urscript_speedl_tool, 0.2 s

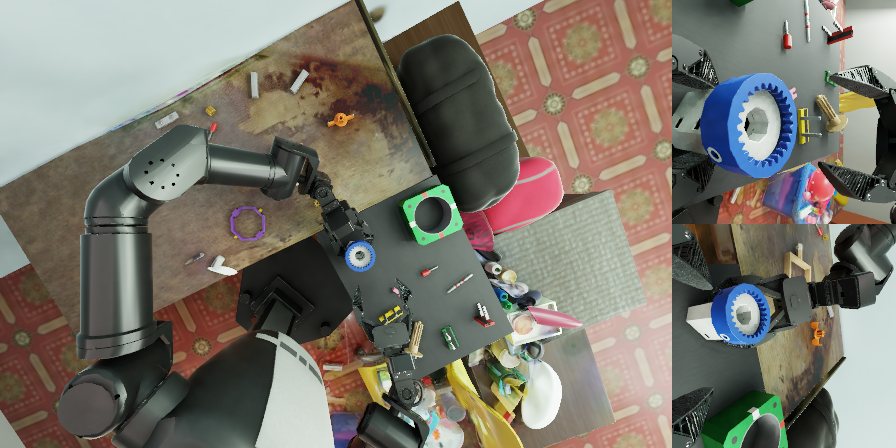R 107 704 -220, -16 51 84, 98 1 19, 92. L 68 794 -164, 44 49 -75, -87 0 -50, 57. Camera 819, 0 99 -11, 100 0 0

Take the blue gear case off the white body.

speedl(in_tool([0.022, -0.046, 0.035, 0.11, 0.00, -0.05]), a=5) # right
rq_move(0) # right
speedl(in_tool([0.000, 0.000, 0.000, 0.00, 0.00, 0.00]), a=5) # left
rq_move(213) # left
